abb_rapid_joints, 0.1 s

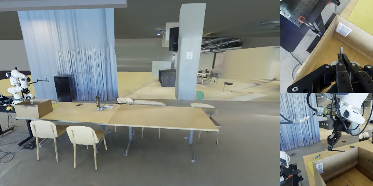R joints -44 -2 19 -117 8 92 26, 406 -145 393, -30 27 -91, 79 60 -8, 5. Camera 2949 -2300 1130, -14 95 -27, 99 14 0
MoveAbsJ [-43.7,-2.2,19.0,-116.9,8.4,91.6,26.1], vmax, fine, tool0;
g_MoveTo 4.7;

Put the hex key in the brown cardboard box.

MoveAbsJ [-43.1,8.7,19.8,-109.6,9.1,101.2,48.9], vmax, fine, tool0;
g_MoveTo 0.3;
